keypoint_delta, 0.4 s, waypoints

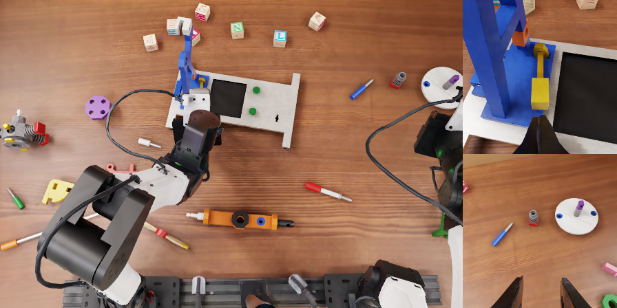R 373 652 268, 22 62 76, 96 0 -28, 27. L -80 823 361, 1 53 85, 100 0 -1, 0. Camera 886, -1 95 30, 100 1 0

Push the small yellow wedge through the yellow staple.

R500500500504500499496500501 L498505506498499501498499500
